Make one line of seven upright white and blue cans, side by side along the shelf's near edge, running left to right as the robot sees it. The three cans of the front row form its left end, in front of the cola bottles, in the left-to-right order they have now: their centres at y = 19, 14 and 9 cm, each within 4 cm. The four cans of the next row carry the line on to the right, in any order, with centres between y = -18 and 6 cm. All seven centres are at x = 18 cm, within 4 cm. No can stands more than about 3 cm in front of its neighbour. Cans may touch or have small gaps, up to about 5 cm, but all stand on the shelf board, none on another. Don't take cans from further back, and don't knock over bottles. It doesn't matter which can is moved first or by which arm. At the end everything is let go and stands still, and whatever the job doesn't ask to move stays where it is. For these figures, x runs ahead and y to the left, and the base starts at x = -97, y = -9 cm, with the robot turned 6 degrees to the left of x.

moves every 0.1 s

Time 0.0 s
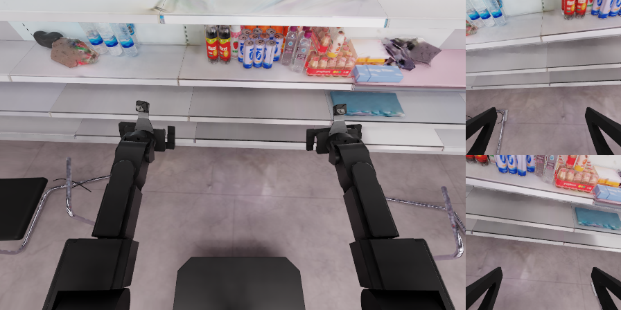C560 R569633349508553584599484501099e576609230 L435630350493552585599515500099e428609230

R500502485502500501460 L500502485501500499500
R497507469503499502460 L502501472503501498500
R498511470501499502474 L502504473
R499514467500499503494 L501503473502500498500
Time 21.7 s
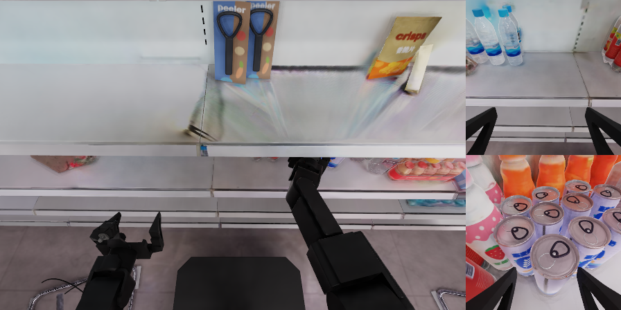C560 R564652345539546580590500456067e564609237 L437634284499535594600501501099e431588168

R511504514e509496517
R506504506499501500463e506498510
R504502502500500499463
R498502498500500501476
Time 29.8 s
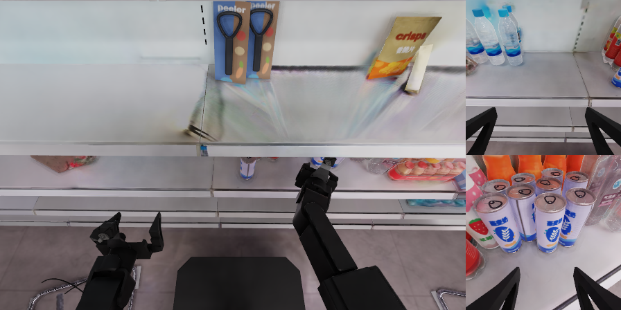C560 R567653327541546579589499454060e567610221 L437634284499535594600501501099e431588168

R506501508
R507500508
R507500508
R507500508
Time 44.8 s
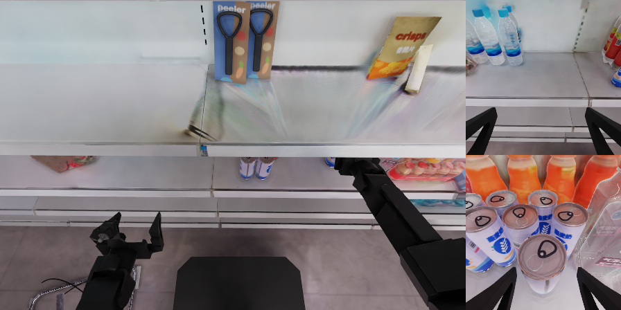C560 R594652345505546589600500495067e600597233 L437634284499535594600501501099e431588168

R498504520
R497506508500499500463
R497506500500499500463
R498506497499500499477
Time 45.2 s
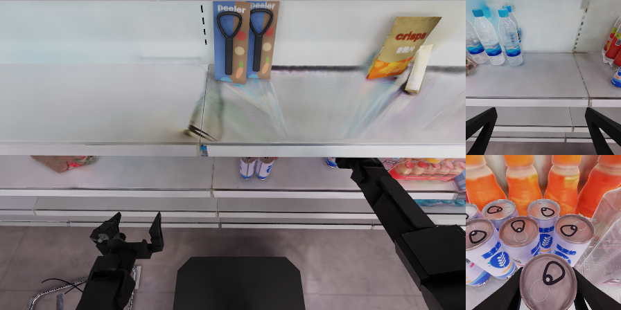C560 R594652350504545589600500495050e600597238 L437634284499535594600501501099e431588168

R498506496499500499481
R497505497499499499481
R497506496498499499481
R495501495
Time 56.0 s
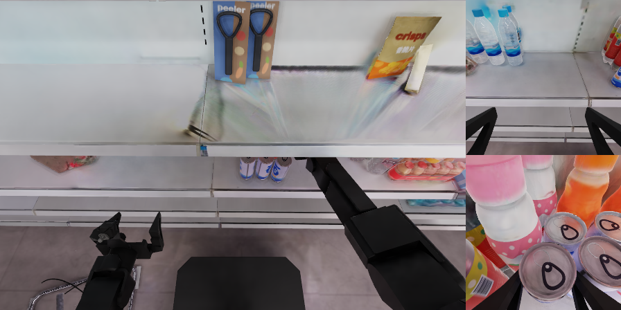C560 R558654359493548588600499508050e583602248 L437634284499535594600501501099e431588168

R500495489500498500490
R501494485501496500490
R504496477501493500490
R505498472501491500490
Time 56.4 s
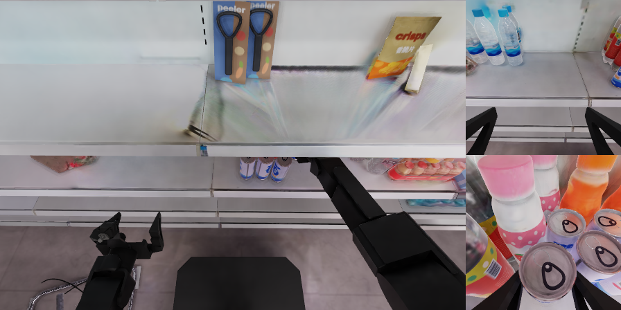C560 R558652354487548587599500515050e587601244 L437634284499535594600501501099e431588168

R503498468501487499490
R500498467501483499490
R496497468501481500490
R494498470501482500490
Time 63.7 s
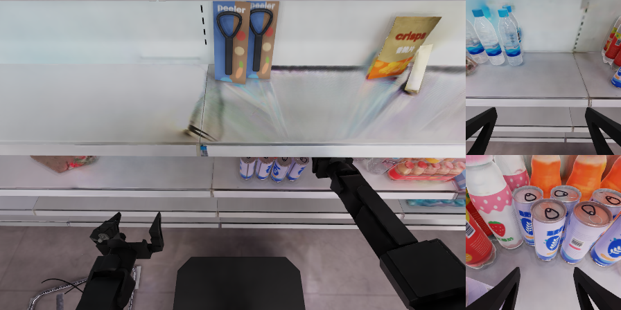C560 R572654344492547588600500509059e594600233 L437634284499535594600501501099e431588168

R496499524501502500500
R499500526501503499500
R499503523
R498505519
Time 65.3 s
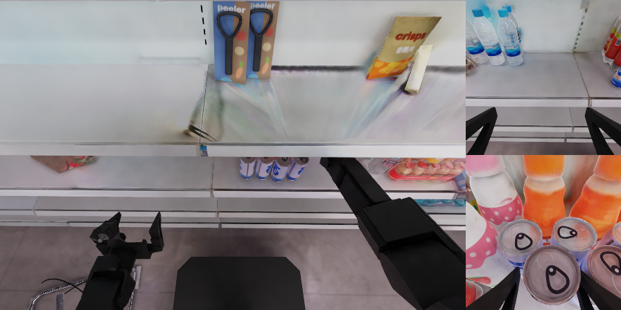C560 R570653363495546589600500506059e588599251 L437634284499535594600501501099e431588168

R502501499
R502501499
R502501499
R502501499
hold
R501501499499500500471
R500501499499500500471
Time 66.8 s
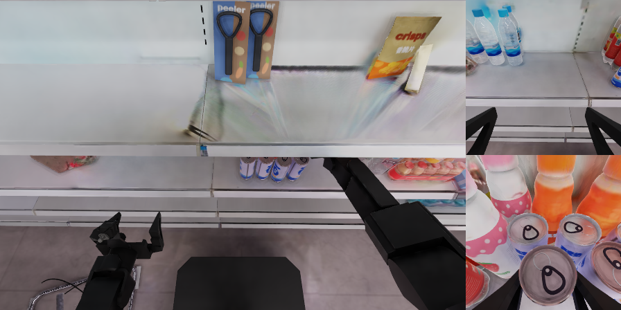C560 R569653360489548587599499513050e591599249 L437634284499535594600501501099e431588168

R506496474502486501490
R508496470502484500490
R507497467501483500490
R504496465501484500490
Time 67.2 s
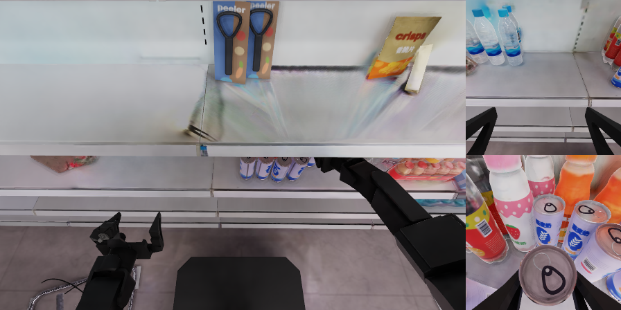C560 R570653347465547581592499539050e603594242 L437634284499535594600501501099e431588168

R502496467501486500490
R499496476501490500490
R496497483501493500490
R492496486501494501490
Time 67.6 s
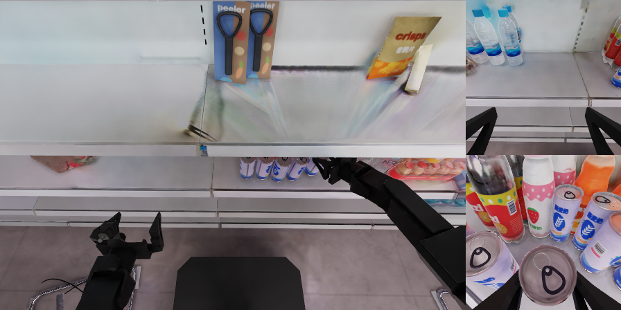C560 R569653338455547576586500552050e609591238 L437634284499535594600501501099e431588168

R492497485501494500490
R496499487501496500490
R497498491
R496497494
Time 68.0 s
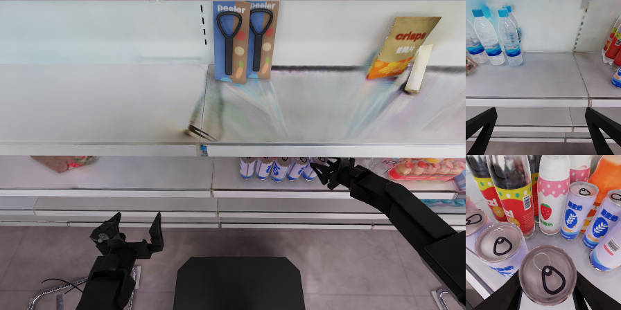C560 R566653334451547573583500555050e609590236 L437634284499535594600501501099e431588168

R494497494501498500490
R494498494
R496498495
R497498496
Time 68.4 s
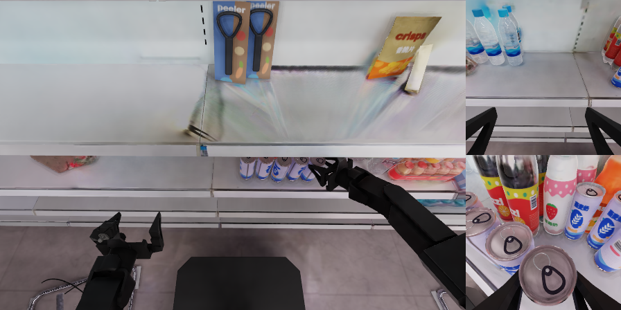C560 R565653333450547573582499557050e609590235 L437634284499535594600501501099e431588168

R498500498
R499501499
R499502499
R501502499
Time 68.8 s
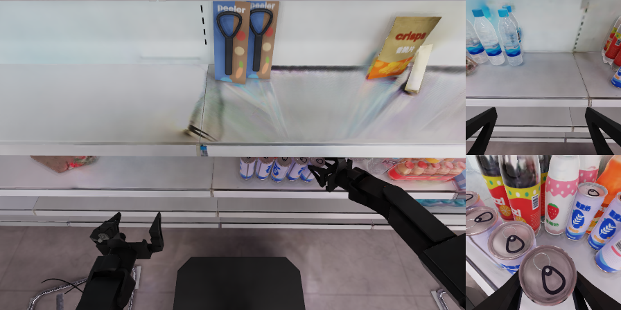C560 R564653332450547573582499557050e609590235 L437634284499535594600501501099e431588168

R502502498
R502501499
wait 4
R501500500500500500514
R501500499500500500510
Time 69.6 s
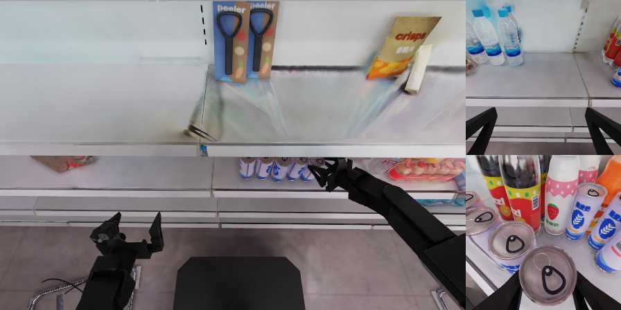C560 R564653332450546573582499557055e609590235 L437634284499535594600501501099e431588168

R500500500500500500508
hold
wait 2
R505501493
R510501488
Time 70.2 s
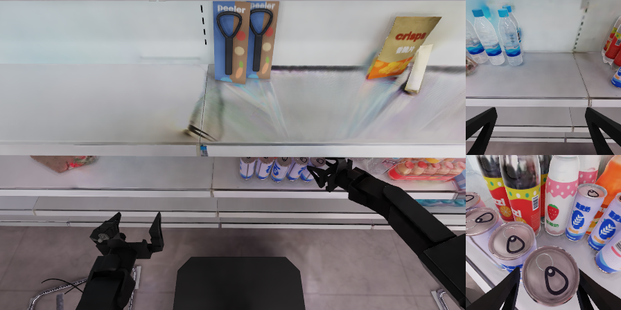C560 R564653332449546573582499557059e610590235 L437634284499535594600501501099e431588168

R516504480
R520503478499501500500
R525500486500505500500
R527498492500509500500
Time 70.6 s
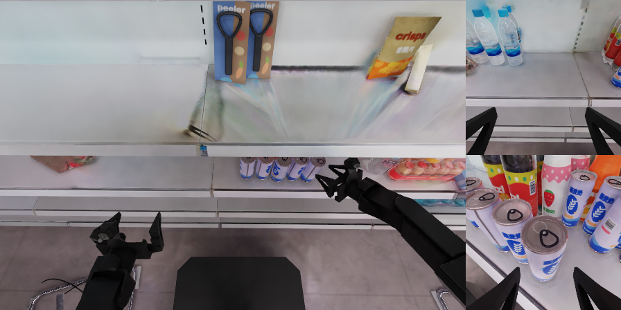C560 R572655325452547574584499554059e613588229 L437634284499535594600501501099e431588168

R527498501500514500500
R527498505500516500500
R520498510500517501500
R514499512500518502500
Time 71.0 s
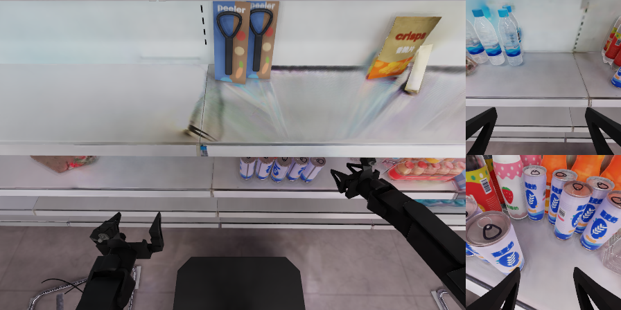C560 R585654328471548582593496536059e613589225 L437634284499535594600501501099e431588168

R505499514501517504500
R505500515501517503500
R503499518500512502500
R498497520501506502500
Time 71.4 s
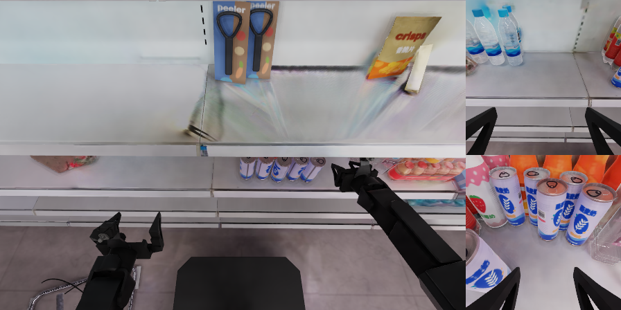C560 R587655333489548587599498514059e605594225 L437634284499535594600501501099e431588168

R499495522502504501500
R500496520502503501500
R499499514
R498501512
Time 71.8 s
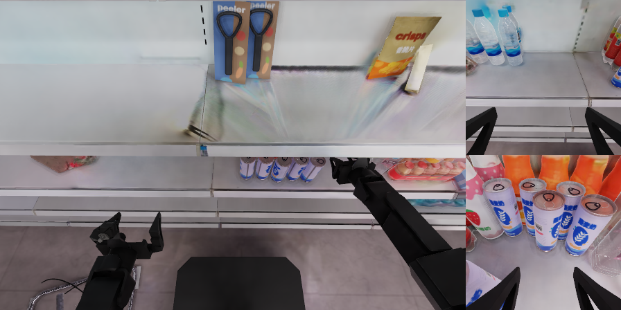C560 R588654339491547588599499511059e604595229 L437634284499535594600501501099e431588168

R498499513
R497498513
R497498513
R498499511
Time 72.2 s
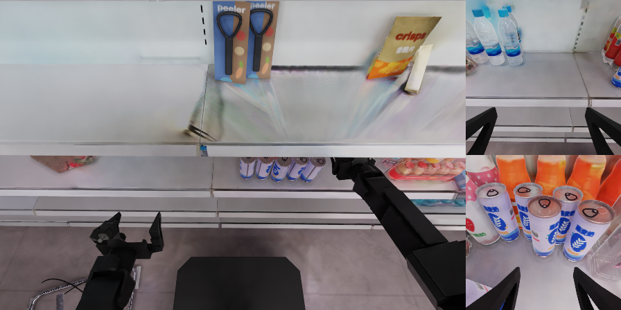C560 R588654342492546588600499510059e603595231 L437634284499535594600501501099e431588168

R498498508
R497499505
R497499504
R497499504
R497499504
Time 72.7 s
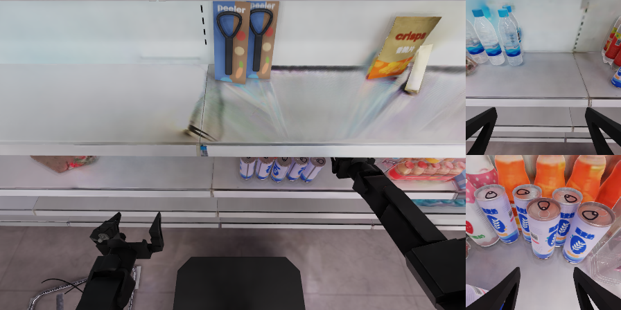C560 R588653343492546588600499509059e603596232 L437634284499535594600501501099e431588168

R497499504
R498499503
hold
hold
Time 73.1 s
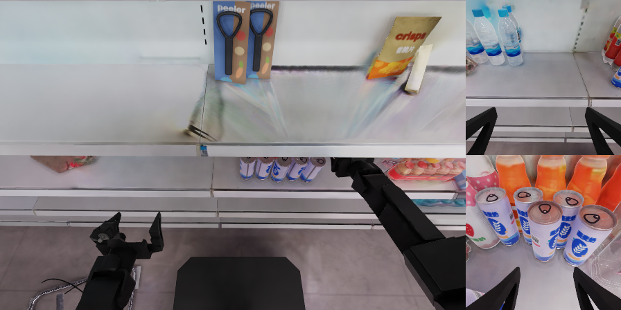C560 R588653344492546589600499509059e602596234 L437634284499535594600501501099e431588168

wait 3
R498501509499502500500
R496501517499503500500
R494499527
R496501528500502500500
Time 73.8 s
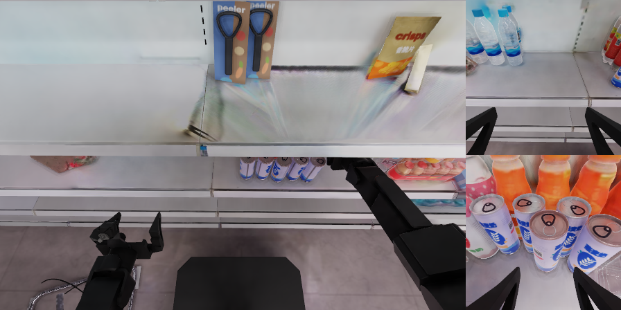C560 R586653351494546588600500507059e599596240 L437634284499535594600501501099e431588168

R500503529
R498504529
R499504524
R501503519
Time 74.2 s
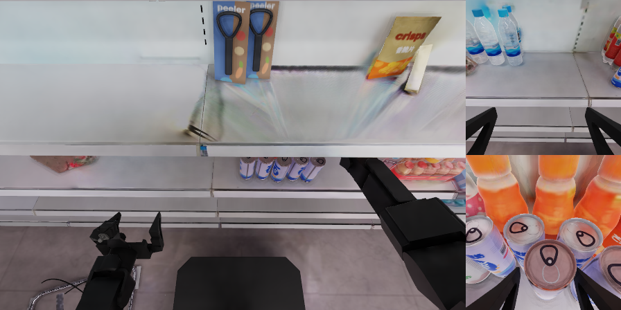C560 R585653362495546589600499506059e596595251 L437634284499535594600501501099e431588168

R502505507499500500471
R502505501499500500471
R501504497499500500481
R502504497499500500481
R501504497500500500481
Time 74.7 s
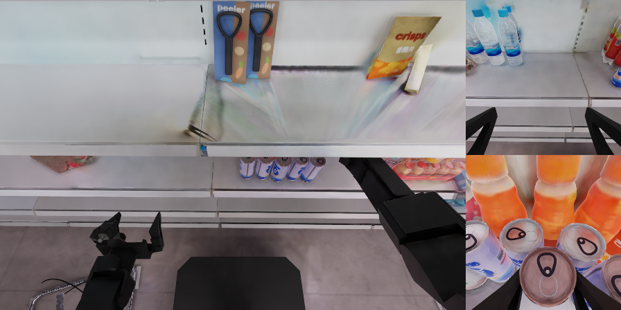C560 R585653364495546589600500506050e595595253 L437634284499535594600501501099e431588168

R501500494
R501496491499499500490
R500493487500495500490
R500495481501493500490
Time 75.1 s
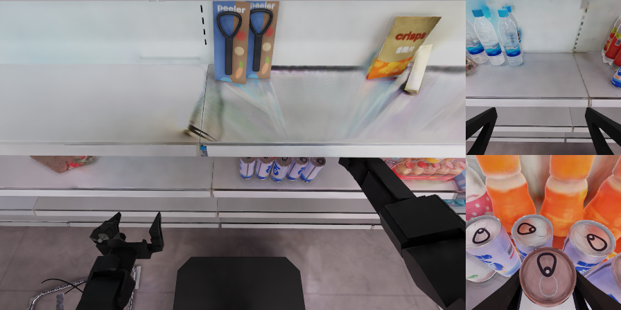C560 R583653361490548587599500511050e597595251 L437634284499535594600501501099e431588168

R508495476502489499490
R508495472502486500490
R509496467501484499490
R506495464501483499490
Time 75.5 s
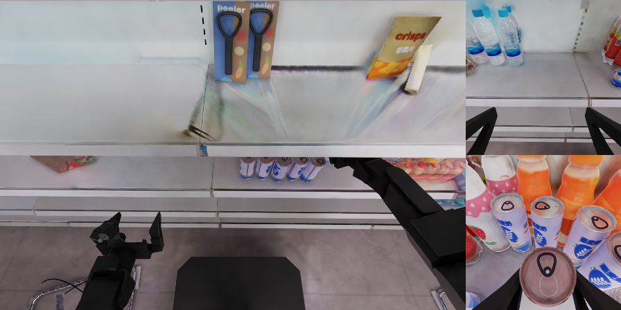C560 R583653350472547583595500532050e606591244 L437634284499535594600501501099e431588168

R502495462501483500490
R500496465501485500490
R500496474501490499490
R497496480501492499490
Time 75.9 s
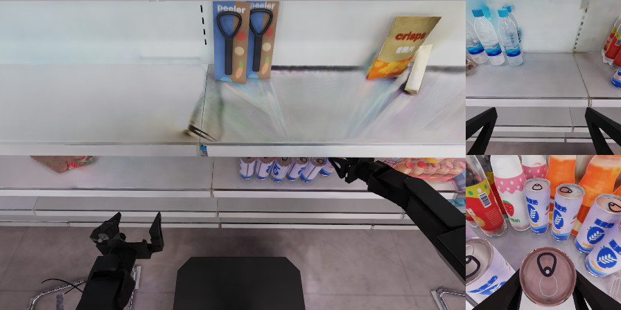C560 R583653339458548578588500547050e613587239 L437634284499535594600501501099e431588168

R493496481501493500490
R493497483501494500490
R495497486501495500490
R496498490501497500490
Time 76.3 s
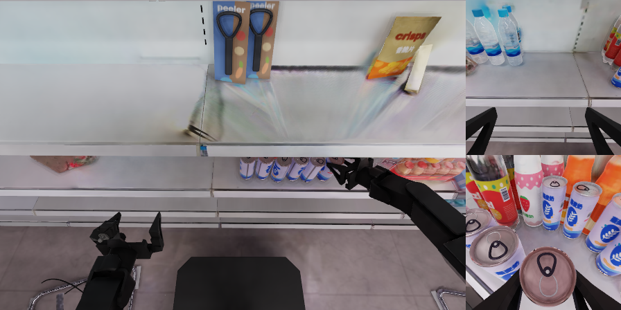C560 R580653334452547574584500554050e615586237 L437634284499535594600501501099e431588168

R496498491
R495498491501497500490
R494499490500497500490
R497499492
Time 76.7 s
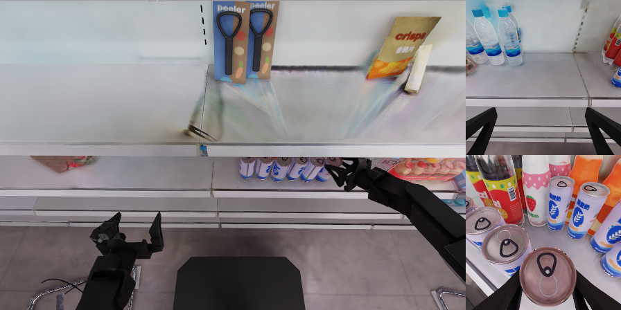C560 R578653332450547573583500556050e615586236 L437634284499535594600501501099e431588168

R498499493
R500501494
R501502495
R501504495
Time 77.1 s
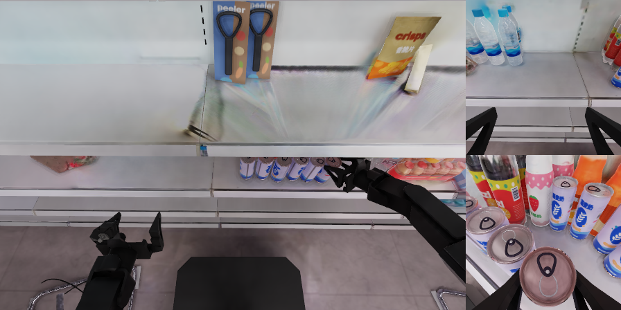C560 R577653332450546573582500557050e615586236 L437634284499535594600501501099e431588168

R502503496
R501501496
R502501497
R501501497
R501501497
R501501497
R500501497
R500501497
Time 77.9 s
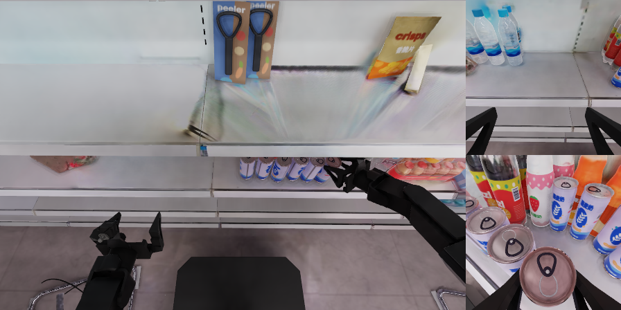C560 R577653332450546573582499557050e615586236 L437634284499535594600501501099e431588168

R501502497
R501502497
R501502497
R501502498
R502502498
R501501498
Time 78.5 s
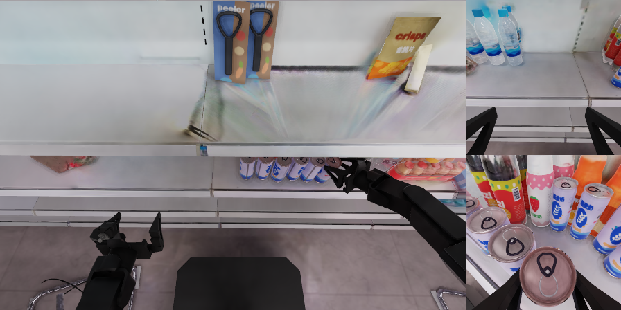C560 R577653331450546573582499557050e615586235 L437634284499535594600501501099e431588168

hold
hold
hold
hold
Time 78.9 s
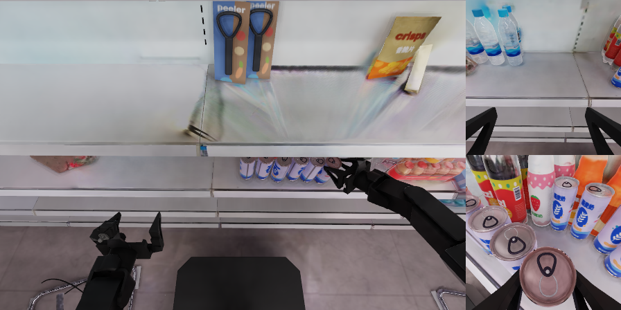C560 R577653331449546573582499557050e615586235 L437634284499535594600501501099e431588168

R500500501500500500514
R501501501500500500510
R501500501500500500508
hold
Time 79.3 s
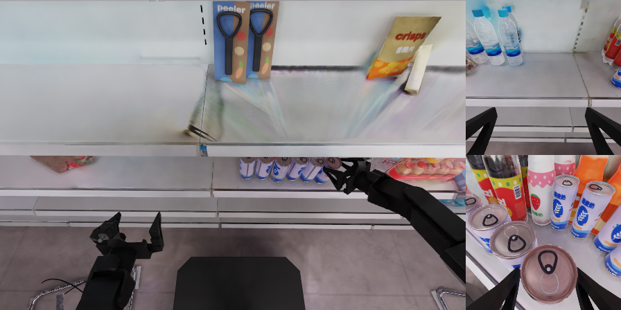C560 R577653331449546573582500557059e615586235 L437634284499535594600501501099e431588168

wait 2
R505499496
R510499490
R515501484500499499500
R515501484
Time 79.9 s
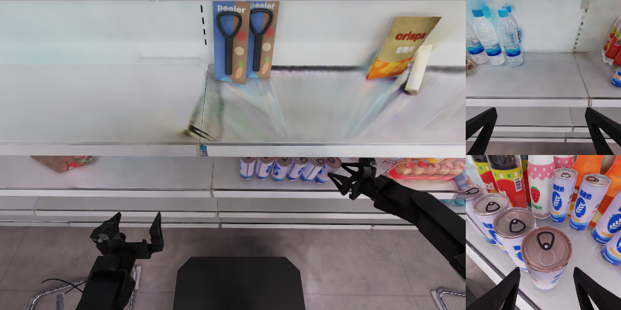C560 R581655326449547572582499558059e617584233 L437634284499535594600501501099e431588168

R519499492500497500500
R522499498500496500500
R531502510500502498500
R533498522501507498500
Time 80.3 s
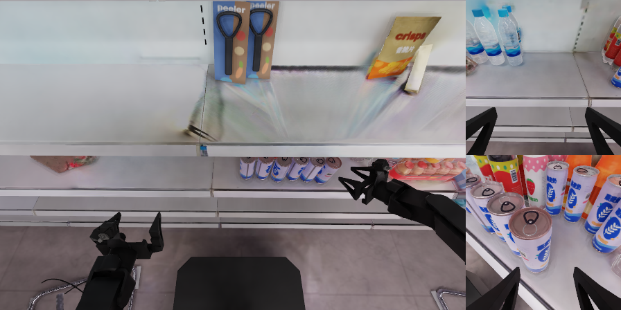C560 R590655324448548571581500559059e620581233 L437634284499535594600501501099e431588168

R524494531502512500500
R517495533502514500500
R508494526502510501500
R496494525502510503500
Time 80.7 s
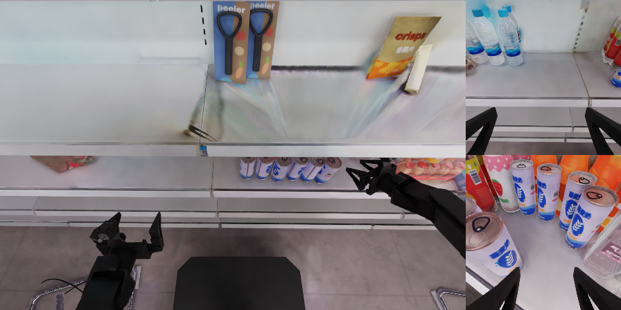C560 R598656331461550578589498545059e618582236 L437634284499535594600501501099e431588168

R498494525502512502500
R494492524503511502500
R493493518503506502500
R491491516504504503500
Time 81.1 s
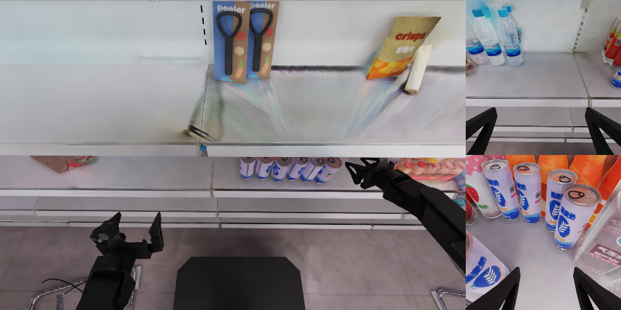C560 R600656336472550582594498533059e615585236 L437634284499535594600501501099e431588168

R495492516503505502500
R493492518502506502500
R492491518503505502500
R490489519504504503500
